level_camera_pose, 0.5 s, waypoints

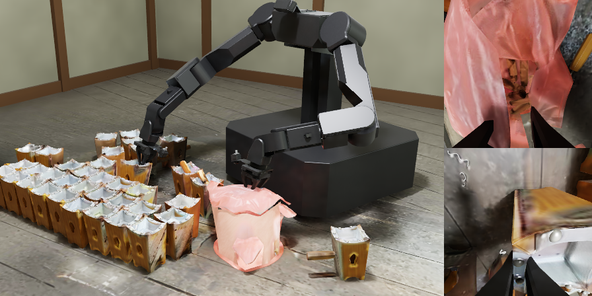R -322 793 1976, -31 95 -11, -61 -28 -74, 11. L 97 741 1602, -23 97 -8, 58 20 79, 34. Camera 916, 0 34 94, 100 0 0
R420698744469595489439472426011 L524685650477597492558520579034

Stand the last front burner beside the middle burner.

R423692745476597496438481423000 L527696643493599487547515587035
